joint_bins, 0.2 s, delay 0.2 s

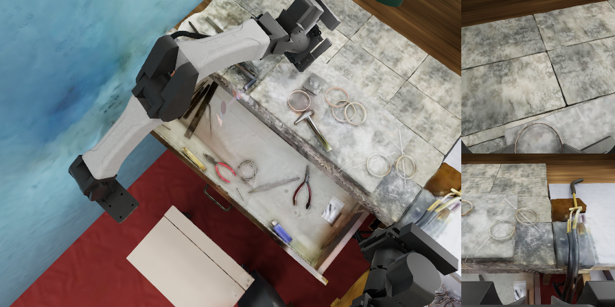R joints 8 79 35 9 6 5, 359 -266 70, 82 1 -57, 1 -100 -1, 31. L joints -12 149 128 -25 3 2, 623 168 17, 68 -19 -71, -26 -96 0, 58. Camera 149 -7 755, 18 17 -97, 68 -74 -1

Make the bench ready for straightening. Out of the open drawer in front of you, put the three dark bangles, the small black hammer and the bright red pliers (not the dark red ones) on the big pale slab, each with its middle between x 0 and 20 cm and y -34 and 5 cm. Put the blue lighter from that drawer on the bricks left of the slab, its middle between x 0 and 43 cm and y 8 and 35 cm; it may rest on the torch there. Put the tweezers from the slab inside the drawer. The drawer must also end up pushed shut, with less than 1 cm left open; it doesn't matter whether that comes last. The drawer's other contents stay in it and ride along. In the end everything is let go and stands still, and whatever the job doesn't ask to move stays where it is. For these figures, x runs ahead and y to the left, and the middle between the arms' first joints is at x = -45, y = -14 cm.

128 128 128 128 128 128 106 128 128 128 128 128 128 255
